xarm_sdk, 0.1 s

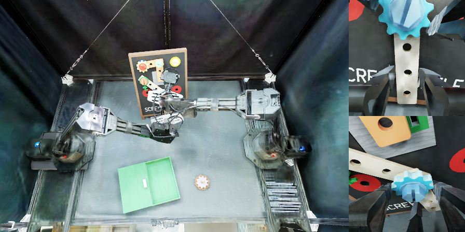R 230 31 151, 69 18 -70, -1 -96 -27, 53. L 208 18 85, 90 11 -43, 18 -98 11, 30. Camera -286 -20 962, 44 -1 -90, -1 -100 0
right.set_servo_cartesian([230.0, 31.4, 151.2, -159.3, -41.2, -14.8])
right.set_gripper_position(762)
left.set_servo_cartesian([208.2, 18.2, 85.1, 165.5, -63.5, 23.2])
left.set_gripper_position(426)

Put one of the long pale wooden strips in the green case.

right.set_servo_cartesian([230.9, 28.6, 156.9, -158.7, -41.2, -15.2])
right.set_gripper_position(170)
left.set_servo_cartesian([208.2, 18.2, 85.1, 165.5, -63.5, 23.3])
left.set_gripper_position(0)
